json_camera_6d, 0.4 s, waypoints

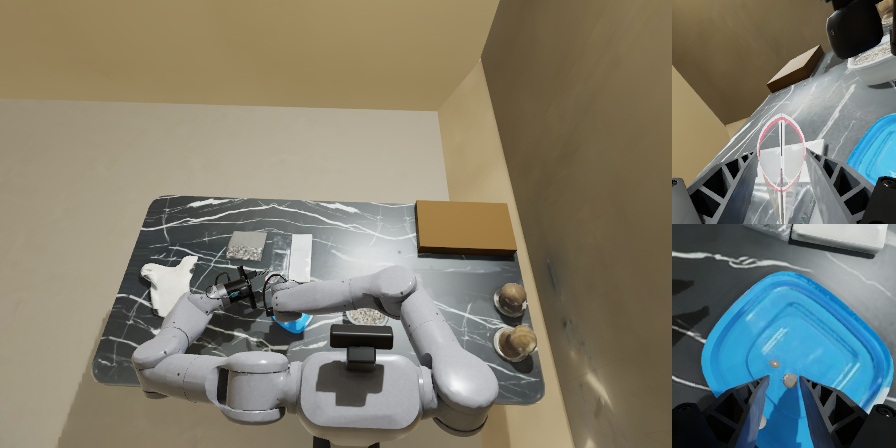R -150 293 1334, -5 33 94, 98 -14 10, 22. L -210 175 1330, 85 -32 41, 35 94 0, 33. Camera 1305, 0 -54 -84
{"right": {"position": [-0.150, 0.293, 1.334], "rotation": [-0.166, -0.935, 0.314, 0.985, -0.143, 0.098], "gripper": 0.022}, "left": {"position": [-0.210, 0.175, 1.330], "rotation": [0.387, -0.138, -0.912, 0.347, 0.938, 0.005], "gripper": 0.033}}

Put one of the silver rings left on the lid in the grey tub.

{"right": {"position": [-0.147, 0.292, 1.336], "rotation": [-0.163, -0.935, 0.317, 0.986, -0.140, 0.094], "gripper": 0.023}, "left": {"position": [-0.210, 0.176, 1.330], "rotation": [0.387, -0.140, -0.911, 0.346, 0.938, 0.004], "gripper": 0.020}}
